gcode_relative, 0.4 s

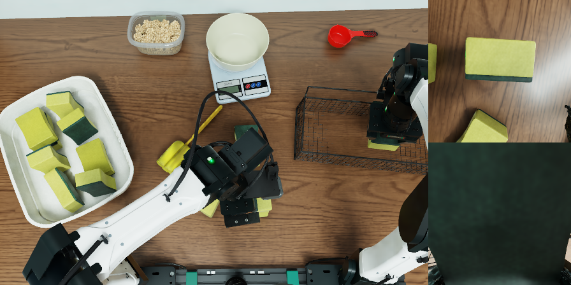R 310 -333 131, -6 -11 -99, -22 -97 12, 50. L 179 -12 146, 3 -29 -96, -99 -11 1, 92. Camera 17 26 915, 34 3 -94, -1 -100 -4

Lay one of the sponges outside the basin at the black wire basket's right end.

T1 G91 G1 X2.3 Y-88.1 Z-13.6 A-2.5 B0.1 C1.8 S46.8
T2 G91 G1 X-0.3 Y0.5 Z0.2 A0.1 B0.3 C0.1 S92.0
